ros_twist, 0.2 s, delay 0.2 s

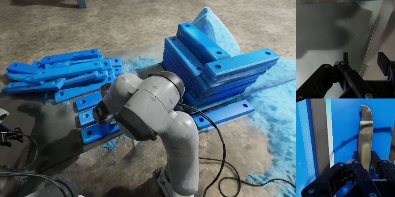R 427 -33 54, 0 0 -100, -99 -16 0, 23. L 359 483 208, 0 0 -100, -11 99 0, 51. Camera -129 -79 944, 59 -19 -78, -30 -95 0

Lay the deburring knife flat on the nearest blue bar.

right_twist: {linear: {x: -0.002, y: 0.000, z: 0.001}, angular: {x: 0.00, y: 0.01, z: 0.04}}
right_gripper: {position: 0.046}
left_twist: {linear: {x: 0.000, y: 0.000, z: 0.000}, angular: {x: 0.00, y: 0.00, z: 0.00}}
left_gripper: {position: 0.052}
